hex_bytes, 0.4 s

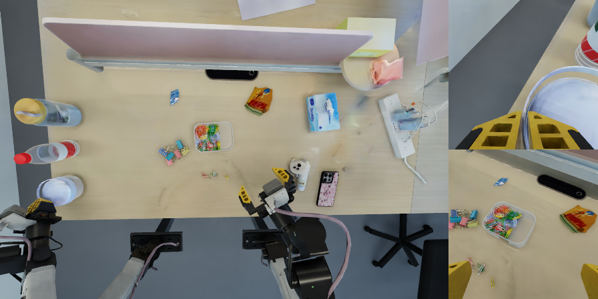R 131 513 -139, -40 60 69, 87 1 50, 94. L -592 663 -242, -39 59 71, 88 0 48, 3. Camera 762, 6 99 -10, 100 -6 0

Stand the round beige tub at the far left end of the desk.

80080080080080080000E808803802805800801FFF
